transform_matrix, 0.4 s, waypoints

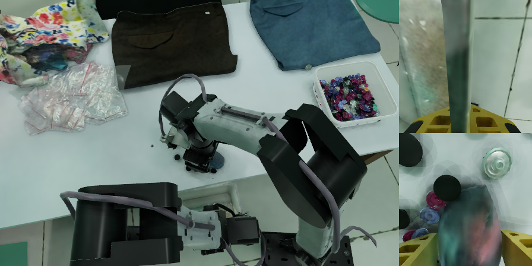R 229 22 13, 2 -1 -100, 95 -32 2, 49. L 45 2 -86, 11 4 -99, -97 -22 -12, 3. Camera -12 -11 709, 40 6 -91, 4 -100 -5
right matrix: 0.325 0.946 0.018 0.229 0.946 -0.325 -0.007 0.022 -0.001 0.020 -1.000 0.013; gripper: 0.049
left matrix: 0.227 -0.967 0.111 0.045 -0.974 -0.224 0.042 0.002 -0.015 -0.118 -0.993 -0.086; gripper: 0.003

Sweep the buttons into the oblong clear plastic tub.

right matrix: 0.324 0.946 0.001 0.161 0.946 -0.324 -0.009 0.019 -0.008 0.004 -1.000 0.011; gripper: 0.008
left gripper: 0.000
